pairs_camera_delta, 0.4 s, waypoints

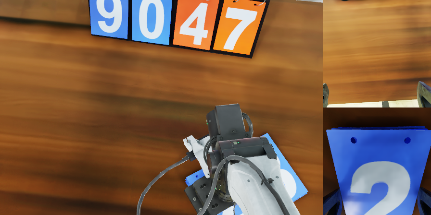R 111 165 826, 0 39 92, 87 -45 19, 83. L -309 -17 587, 6 -12 99, 99 15 -4, 98. Camera 861, 1 -38 -93

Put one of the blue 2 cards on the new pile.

R: position x=+2 y=-12 z=-13 rotation rx=+3.2 ry=-0.4 rz=+0.2 grip=-15 | L: position x=+0 y=+0 z=+0
